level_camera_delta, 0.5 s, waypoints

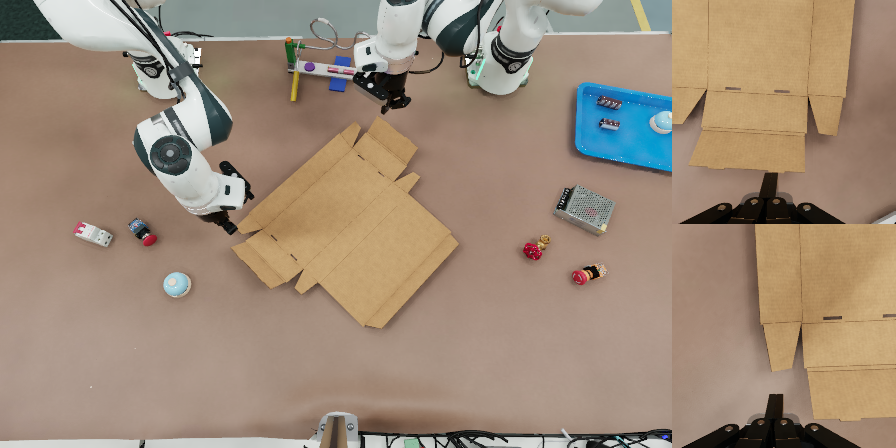R -284 934 347, 1 100 1, 70 0 -72, 1. L 121 883 654, 0 100 0, -76 0 65, 0. Camera 1044, -1 94 35, 100 1 0

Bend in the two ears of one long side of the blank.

R501496497498498501499 L448549549500508500500
